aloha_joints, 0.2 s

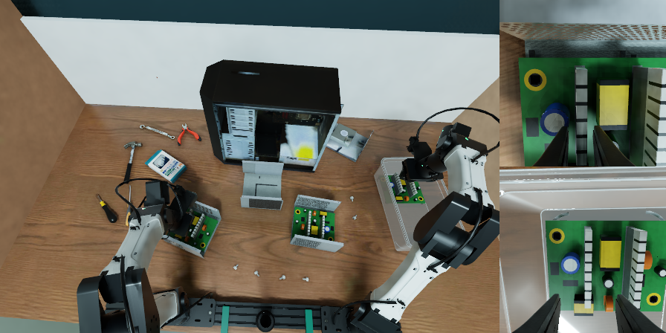R joints -26 127 112 -64 -6 -30, 433 -451 108, 22 1 -98, 6 -100 0, 36. L joints 12 79 38 -33 11 30, 256 277 57, 30 -11 -95, -32 -95 1, 16. Camera 6 48 870, 50 3 -87, 6 -100 0
[0.208, 1.380, 0.655, -0.582, 0.185, 0.529, 0.18, -0.459, 2.224, 1.957, -1.117, -0.098, -0.520, 0.39]

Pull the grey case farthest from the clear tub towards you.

[0.213, 1.377, 0.649, -0.581, 0.186, 0.533, 0.32, -0.463, 2.239, 1.887, -1.041, -0.103, -0.522, 0.45]
